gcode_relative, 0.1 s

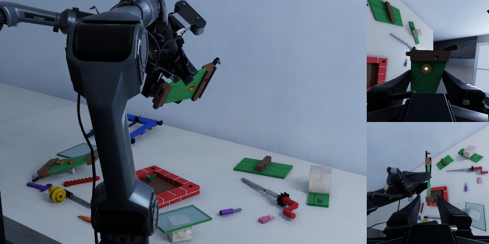R 304 -134 315, 67 32 -67, -12 -84 -52, 39. L 376 -106 267, 24 -83 -50, -3 -52 85, 77. Camera -577 -894 577, 73 61 -31, 64 -77 0

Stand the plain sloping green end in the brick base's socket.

T1 G91 G1 X2.6 Y1.2 Z-3.6 A0.0 B0.0 C0.0 S37.8
T2 G91 G1 X0.0 Y0.0 Z0.0 A0.0 B0.0 C0.0 S35.5
